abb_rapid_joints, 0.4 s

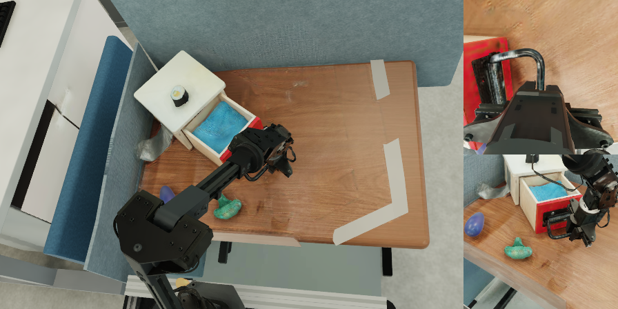R joints -21 17 21 18 46 0, 316 -81 42, 15 27 -95, -51 -80 -31, 11. Camera 15 -248 765, 38 30 -87, 17 -95 -25
MoveAbsJ [-20.9,17.1,21.2,18.4,45.5,-0.2], vmax, fine, tool0;
g_MoveTo 11.1;

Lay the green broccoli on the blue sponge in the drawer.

MoveAbsJ [-21.6,16.8,21.3,18.4,45.8,-0.4], vmax, fine, tool0;
g_MoveTo 26.0;
